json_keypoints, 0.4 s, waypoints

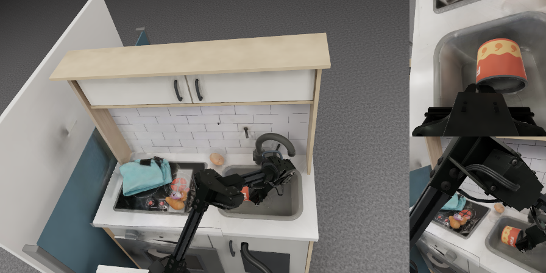R 283 -181 6, -9 59 -80, 96 -17 -23, 5. Camera -210 -242 855, 64 21 -74, 11 -98 -18
{"arm": {"points": [293.7, -251.9, 101.9, 271.1, -179.0, 8.5, 294.6, -183.1, 2.9]}}

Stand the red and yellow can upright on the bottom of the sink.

{"arm": {"points": [298.3, -230.1, 129.7, 272.3, -188.1, 19.9, 290.9, -193.5, 15.2]}}
